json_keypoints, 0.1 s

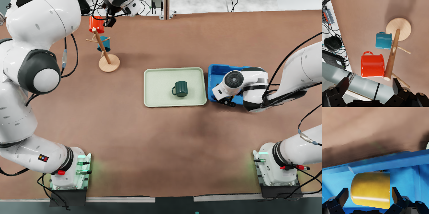R 357 -338 51, 28 -27 -92, 39 91 -15, 89. L 635 316 346, 18 63 -75, -95 -7 -30, 89. Camera -116 36 1043, 37 1 -93, -2 -100 -2
{"right": {"points": [323.9, -305.9, 161.4, 335.7, -387.7, 58.7, 378.5, -288.4, 42.7]}, "left": {"points": [612.9, 240.0, 436.5, 583.2, 311.8, 330.1, 687.0, 319.8, 362.3]}}

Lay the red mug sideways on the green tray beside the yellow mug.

{"right": {"points": [322.3, -306.4, 164.4, 334.9, -385.1, 61.2, 375.7, -292.4, 46.2]}, "left": {"points": [613.0, 240.0, 436.3, 583.3, 311.9, 329.9, 687.1, 319.8, 362.2]}}
